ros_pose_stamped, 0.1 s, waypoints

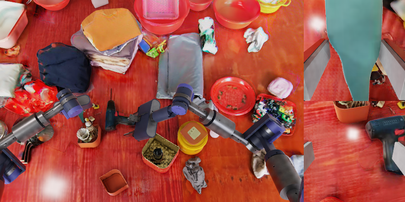R 431 73 205, 12 63 -76, 98 -19 -1, 74. L 581 337 63, 23 7 -97, 26 -97 0, 45. Camera -20 -24 1284, 47 0 -88, -3 -100 -1
right_pose: {position: {x: 0.4307, y: 0.0731, z: 0.2048}, orientation: {x: -0.726, y: -0.595, z: -0.262, w: 0.222}}
right_gripper: {position: 0.0738}
left_pose: {position: {x: 0.5805, y: 0.3370, z: 0.0633}, orientation: {x: -0.984, y: -0.131, z: -0.120, w: 0.018}}
left_gripper: {position: 0.0451}

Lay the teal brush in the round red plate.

right_pose: {position: {x: 0.4293, y: 0.0744, z: 0.2049}, orientation: {x: -0.727, y: -0.595, z: -0.261, w: 0.223}}
left_pose: {position: {x: 0.5872, y: 0.3368, z: 0.0918}, orientation: {x: -0.983, y: -0.131, z: -0.124, w: 0.021}}
left_gripper: {position: 0.0399}
